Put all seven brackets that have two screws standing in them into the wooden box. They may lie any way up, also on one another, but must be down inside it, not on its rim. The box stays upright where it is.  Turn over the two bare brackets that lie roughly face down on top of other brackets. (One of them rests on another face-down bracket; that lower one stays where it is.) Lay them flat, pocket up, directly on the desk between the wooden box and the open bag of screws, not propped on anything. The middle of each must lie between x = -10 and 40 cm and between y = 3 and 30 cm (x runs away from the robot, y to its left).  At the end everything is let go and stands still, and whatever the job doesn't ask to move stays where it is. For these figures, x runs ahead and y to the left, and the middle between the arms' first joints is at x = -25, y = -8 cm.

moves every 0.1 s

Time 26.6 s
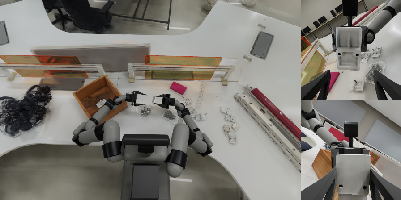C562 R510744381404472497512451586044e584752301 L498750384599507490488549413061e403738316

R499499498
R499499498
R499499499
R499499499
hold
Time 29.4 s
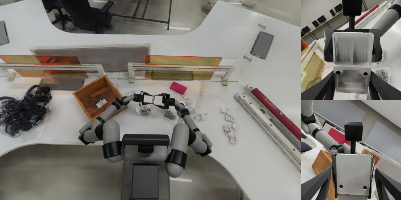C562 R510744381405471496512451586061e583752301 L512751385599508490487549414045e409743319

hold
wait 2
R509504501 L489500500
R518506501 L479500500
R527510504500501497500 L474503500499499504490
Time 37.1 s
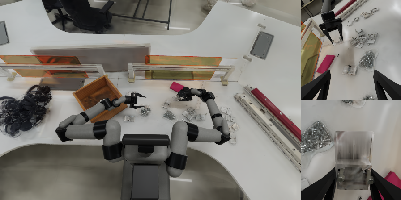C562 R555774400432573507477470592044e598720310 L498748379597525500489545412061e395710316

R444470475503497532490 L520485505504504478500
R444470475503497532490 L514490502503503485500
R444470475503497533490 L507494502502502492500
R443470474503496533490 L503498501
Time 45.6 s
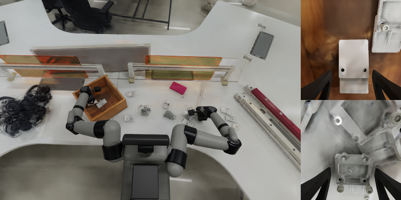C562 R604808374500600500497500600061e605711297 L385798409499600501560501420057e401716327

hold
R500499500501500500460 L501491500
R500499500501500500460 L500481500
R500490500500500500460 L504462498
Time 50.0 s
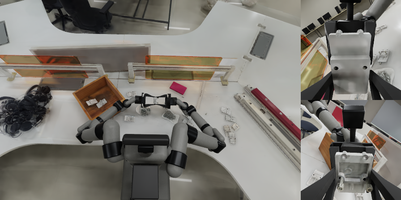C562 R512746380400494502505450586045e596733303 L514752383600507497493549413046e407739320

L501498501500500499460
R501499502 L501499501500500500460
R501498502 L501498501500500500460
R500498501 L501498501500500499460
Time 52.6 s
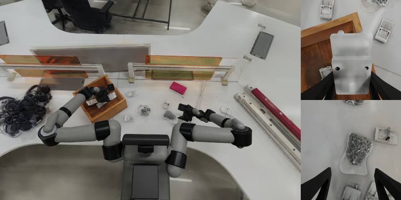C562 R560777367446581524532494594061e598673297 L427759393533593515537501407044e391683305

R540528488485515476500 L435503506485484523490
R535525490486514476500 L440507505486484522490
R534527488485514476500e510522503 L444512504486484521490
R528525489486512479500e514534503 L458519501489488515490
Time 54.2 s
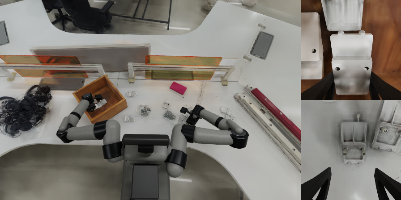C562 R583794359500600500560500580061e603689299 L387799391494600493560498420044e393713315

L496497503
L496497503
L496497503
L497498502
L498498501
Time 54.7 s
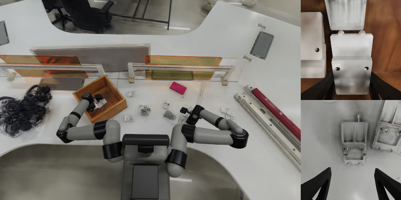C562 R583794359500600500560500580061e603689299 L387799392493600494560499420044e393713315

hold
hold
R502509500500499500500 L499499500500500500514
R504519500500497500500 L499500500500500500514
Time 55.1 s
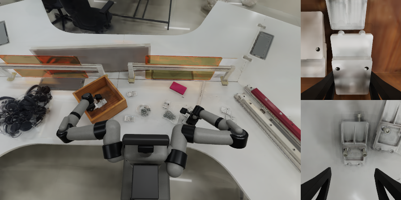C562 R583796358501600500559499581061e604691299 L387799392493600494560500420049e393713315

R503527500 L500500500500500500513
R502528501
R500525499
R500522498
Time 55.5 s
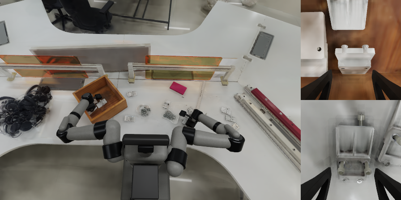C562 R583806359500600501557499582061e605703297 L387799392493600494560500420057e393713315

R500511500
R501503500
R502499501
R503498501
R503498502
R503498502
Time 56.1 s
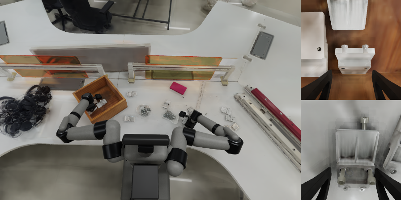C562 R583809359499600501558500582061e605707296 L387799392493600494560500420057e393713315

R502498501
hold
hold
R501499501500499500460 L500490500
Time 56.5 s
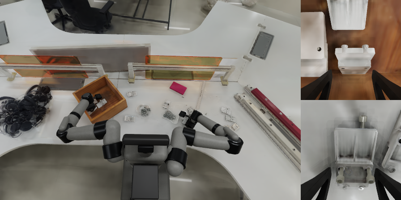C562 R583809358500600500558500582054e605707296 L386798392493600494560500420057e393712315

R501499501500499500460 L500480500
R501489500500500500460 L504460503
R499479501500500500460 L510446506
R501471503502497501460 L518437509
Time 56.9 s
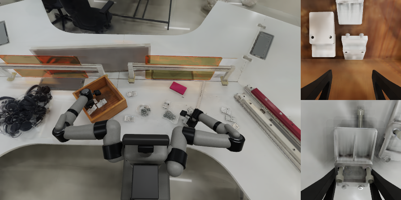C562 R584804358499600499558501581044e605699298 L389782393492600495560501420057e392704314

R498469503504496504460 L522434510
R501471501505495506490 L527447507501502498500
R500474504507493509490 L529460505503503497500
R489473506510491514490 L538473499507507489500
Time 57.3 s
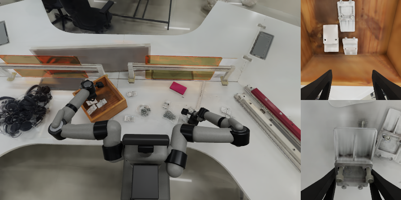C562 R581793359486599507550501586044e601680299 L401763396497600499557501418057e392694313

R480469508512489517490 L546478497511512481500
R466467514514487520490 L548484494514514480500
R456469518515486521490 L553492489513514479500
R449472517515485523490e505509491 L560494488513515478500
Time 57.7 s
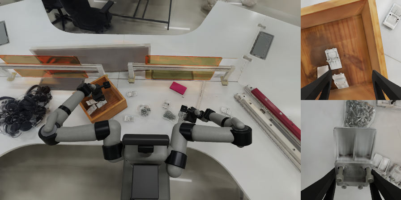C562 R567781365456587522535494594044e598672297 L424756394530594515539502408057e391682304

R446474516515484525490e510521494 L560492490514515478500
R445473517516484526490 L559490492515515478505
R444472517517484526490 L560490492515515478505
R445473516517484525490 L562491491515515477500
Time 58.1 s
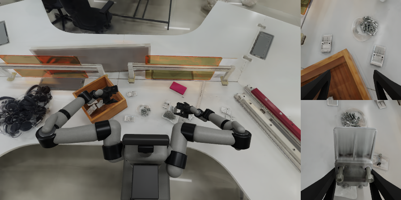C562 R546769373425561527518480596044e602685296 L449752390563574523520513403061e392679301

R444474515516484526490 L564493490514516477500
R444473514515483526490 L565493490514516477500
R444473514515484527490 L566492490515517476500
R447474513515485526490 L566492489515517475500
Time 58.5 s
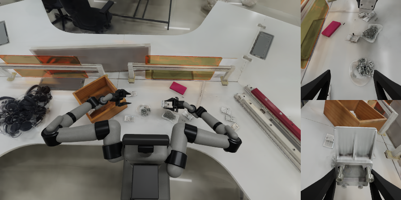C562 R526759381405527517506462592044e603711299 L474748385588545517503529404061e391692306

R450475512514486524490 L566492490515516475500
R462479509511490518490 L560492493514514477500
R473482507509493513490 L557490493513514478500
R487490503505496506490 L542492495509511484500
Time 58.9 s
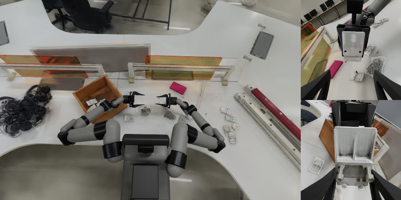C562 R513752385400504507504451587044e596734303 L497745381599513504498546411061e394718313

R494496500502498502490 L529494496506508490500e516534512
R497499497 L513497498503504496500e508513507
R498500497 L505498498
R498500497 L502499498
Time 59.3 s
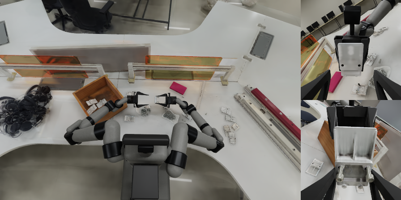C562 R513752385400503507504451587044e595735304 L502744381600507501497549413061e397726315

R498500497 L501500498
R498500498 L501500498
L501500498
hold
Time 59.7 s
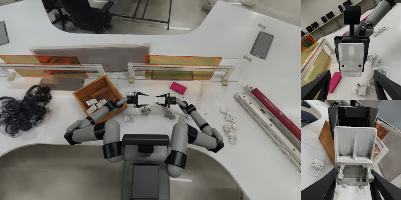C562 R512752385400503506504450587044e595735304 L502744380600507500497549413061e397726315

hold
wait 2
L508500500
L517499501
L524499502
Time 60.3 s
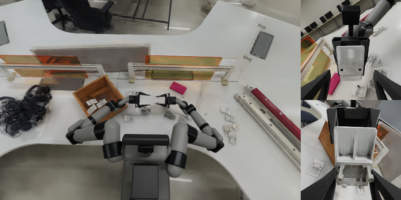C562 R512752385400503506504450587044e595735304 L506745380600508499495549413061e399728317

L527499501
L524498501
L520498501
L511499502500499499460
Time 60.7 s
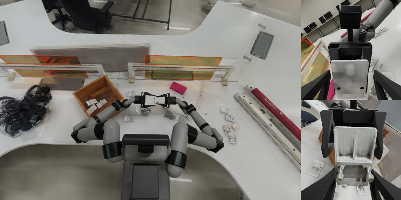C562 R512752385400503506503450587044e595735304 L514744380600508498495550413054e403733319

L504499502500499499460
L500500502500499500460
L500500501500499500460
L500500501500499500460
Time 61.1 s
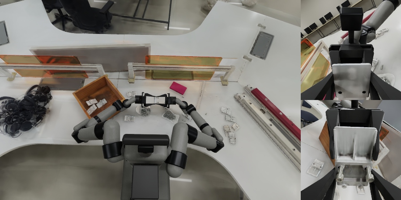C562 R512752384400503506503450587044e595735304 L515744380600507498495550413044e403733319

L500501501499499500460
R500500500500501500518
R500500500500501500518
R501500500500500500517
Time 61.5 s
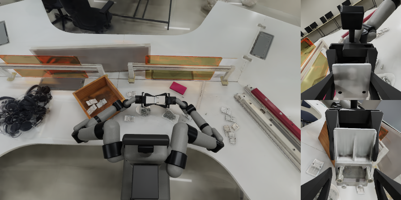C562 R512752385400503506504450587060e595735304 L515744380600507499496549413044e403733319

hold
hold
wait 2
R511500500 L490499500
R521500500 L480498500
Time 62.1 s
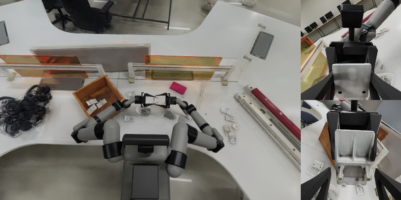C562 R514751384400502505503449586061e595734303 L513744380600507500496549413044e402730318

R528504501498503498500 L461502502496495506490
R529507502496505496500 L448505503492491513490
R531514503490510491500 L437511506487487520490
R534517506486515487500 L433511509485484524490
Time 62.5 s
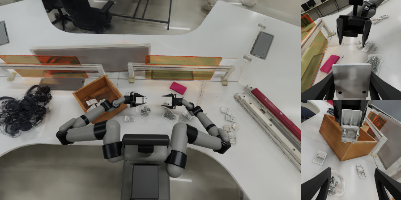C562 R526755385402511515508458590061e600724300 L493747382596527510500536407044e393711312

R539523506482518482500 L432509510485483525490
R542526506481519481500 L432509509485483524490
R543527505480519481500 L432509508485483524490
R542527505480519481500 L433509506484484524490
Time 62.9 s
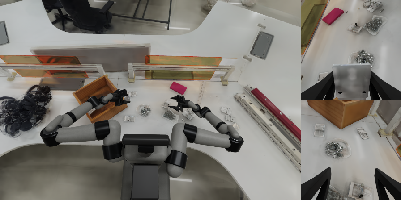C562 R542766387415541532526480594061e604703298 L465752387576561524516518403044e391686304

R542523506481520481500 L434507506484485523490
R541522506482520481500 L434507506484485522490
R543524505482519482500 L433506508484484522490
R543525506482519482500 L435506507484484522490
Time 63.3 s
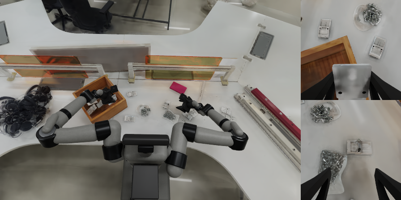C562 R560777388440571536549496587061e604693298 L438756390545587520534504406044e392679302

R543524507482520482500 L437507507485484522490
R538519510483520483500 L439508507485484521490
R536520509483520484496 L447513505485485520490
R536521509483519483500 L456519502485486518490
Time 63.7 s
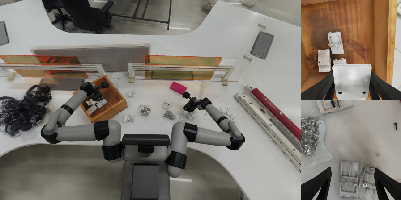C562 R578787389472592526572502570059e604702301 L411759394508599509554503416044e391687308

R530518508484517485500 L473526498489490510490
R522514510486516488500 L482528496493494505490e503516511
R515510508490512491500 L486541491497498502490e500513502
R508507506494508495500 L489552488
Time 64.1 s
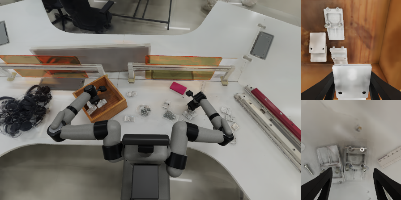C562 R589793391492599512585500553057e600715309 L403773392499600501560502420044e391697312

R503502504497503498500 L495554486
R501500501 L497554481
L498541489
L501531496
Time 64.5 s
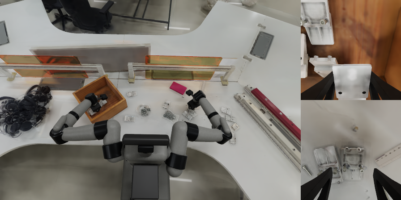C562 R589793392494599511585500552057e599716311 L402792386500600500560500420044e391704311

L502524500
L501522501
L500513501
L501506499
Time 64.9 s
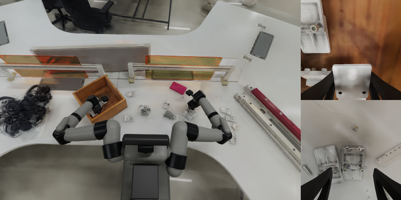C562 R589793392494599510585500552057e599716311 L402799387500600500560500420044e392709312

hold
hold
hold
R500510501 L500500501500500500514
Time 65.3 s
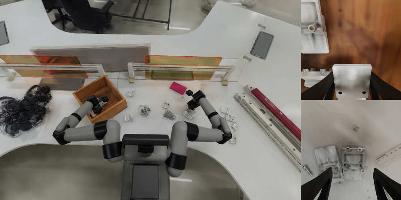C562 R589794392494599510586500552057e599717311 L402799386500600500560500420044e392709312

R500519502 L500500501500500500514
R499526502 L500500501500500500513
R497529501501498500500
R498527500
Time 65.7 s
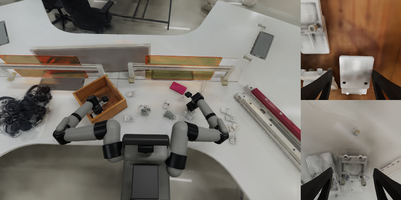C562 R589803392493599510585500553057e597721312 L402799387500600500560500420056e392709312

R499524499
R501513501
R500505501
hold
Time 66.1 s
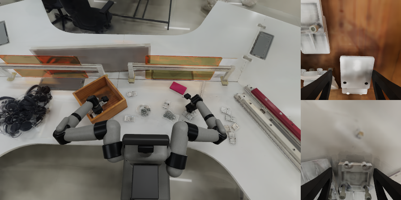C562 R589807392493599510585501553057e596724313 L402799387500600500560500420056e392709312

hold
hold
hold
hold
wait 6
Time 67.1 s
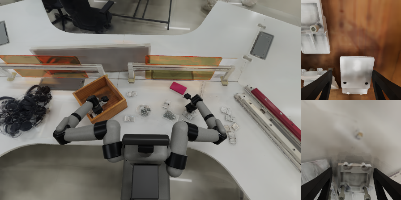C562 R589807392493599510585500553057e596724313 L402799387500600500560500420056e392709312

R501500500500501500460 L500490500
R501500500500501500460 L500480500
R500489499499500501460 L499460503
R499479499499500501460 L500447507
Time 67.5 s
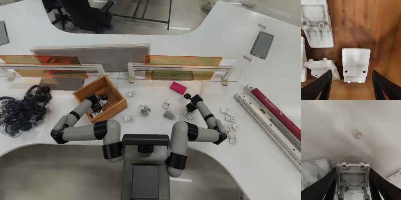C562 R589806392494599510585500553044e596723312 L402789388500600500560500420056e391704312

R500469500502499502460 L501436514
R501465502504497503490 L504434517
R504470501506495505490 L511448514501501500500
R502476499507493508490 L518461510502501498500
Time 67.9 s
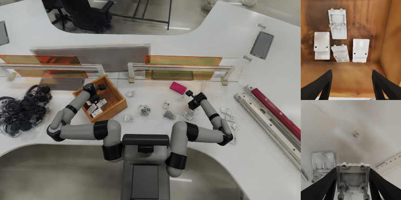C562 R588794394487598517582501557044e600714308 L404766394499600502560502420056e392694312

R491475495510490512490 L530475504506507490500
R483472492513487515490 L535482501509512484500
R472470489515485515490 L539488497512514482500
R466471486516485515490 L548493493513514480500
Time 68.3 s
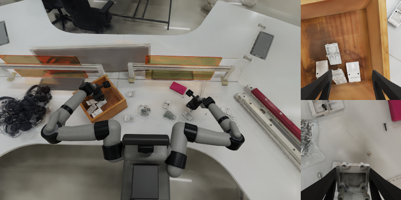C562 R577783392460586533568503573044e604700300 L422758395525596514545501411056e391686307

R458471485517484517490 L556495492514516478500
R458473484517484518490 L555496492514516479500
R456472486517483519490 L555497492513515479505
R454470488518482520490 L559497492513516477505
